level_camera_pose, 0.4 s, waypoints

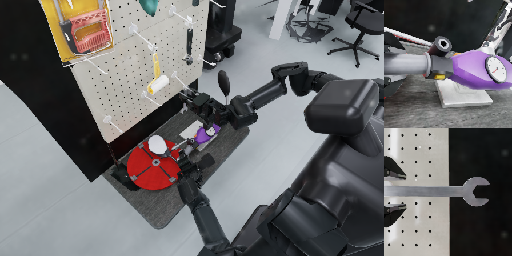R -29 726 767, -75 0 66, -66 0 -75, 35. L -34 974 597, -16 43 89, 50 81 -30, 29. Camera 1069, 0 79 62, 100 0 0
R493681442425500566434500425035 L491744399484543589550581470029

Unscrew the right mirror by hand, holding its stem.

R505681433424501565435496424045 L491744399484543589550581470000
